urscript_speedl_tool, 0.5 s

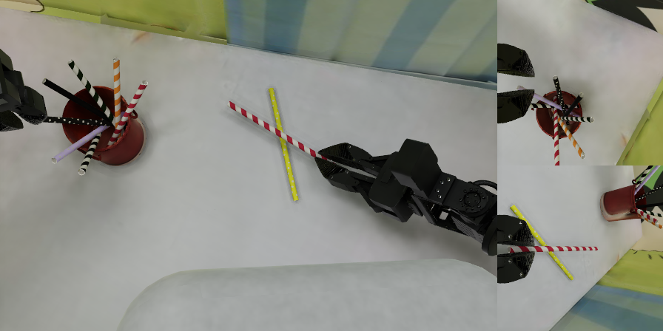R 117 828 166, -69 60 42, 52 1 85, 6. L -289 677 185, 0 100 0, 96 0 28, 16. Camera 887, 0 98 18, 100 0 0

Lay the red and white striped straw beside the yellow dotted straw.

speedl(in_tool([-0.008, -0.010, -0.010, -0.18, 0.00, 0.14]), a=5) # right
rq_move(244) # right
speedl(in_tool([0.000, 0.000, 0.000, 0.00, 0.00, 0.00]), a=5) # left
rq_move(210) # left
